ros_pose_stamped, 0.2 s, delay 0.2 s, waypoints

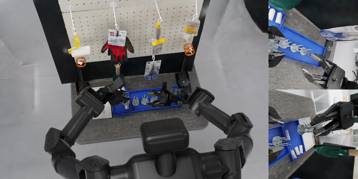R 499 -45 134, 27 84 -47, 95 -31 0, 50. L 516 76 166, 25 -66 -71, -94 -35 0, 27. Camera -262 144 1761, 45 -6 -89, -14 -99 0
right_pose: {position: {x: 0.4994, y: -0.0448, z: 0.1341}, orientation: {x: -0.692, y: -0.505, z: -0.417, w: 0.304}}
right_gripper: {position: 0.0504}
left_pose: {position: {x: 0.5156, y: 0.0760, z: 0.1657}, orientation: {x: 0.759, y: -0.527, z: 0.314, w: 0.219}}
left_gripper: {position: 0.0268}

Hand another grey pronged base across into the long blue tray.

right_pose: {position: {x: 0.5007, y: -0.0296, z: 0.1411}, orientation: {x: -0.657, y: -0.550, z: -0.395, w: 0.331}}
right_gripper: {position: 0.0507}
left_pose: {position: {x: 0.5081, y: 0.0497, z: 0.1668}, orientation: {x: 0.728, y: -0.569, z: 0.303, w: 0.232}}
left_gripper: {position: 0.0000}
